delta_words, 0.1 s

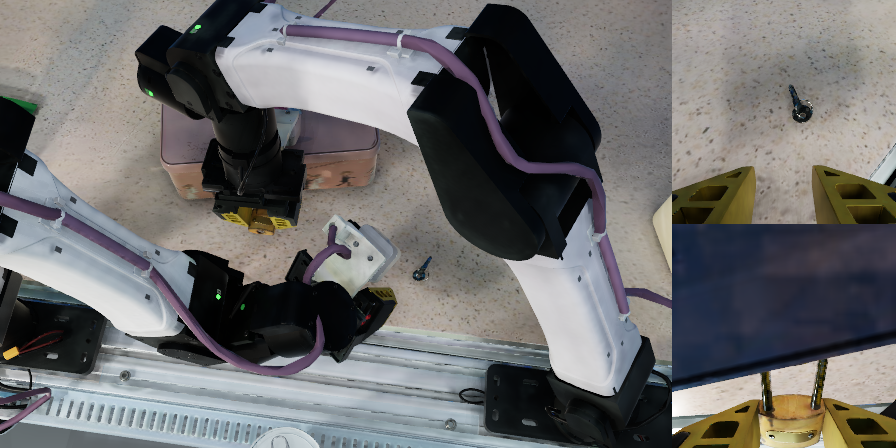R -78 650 300, 2 98 -17, 99 -5 -13, 29. L 42 678 232, 66 59 46, 64 -13 -76, 28. Camera 712, 0 91 41, 100 0 0

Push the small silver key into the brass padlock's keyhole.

R right 0 tipaway 0 close 19 L right 16 away 8 tipaway 1 tipright 1 open 1
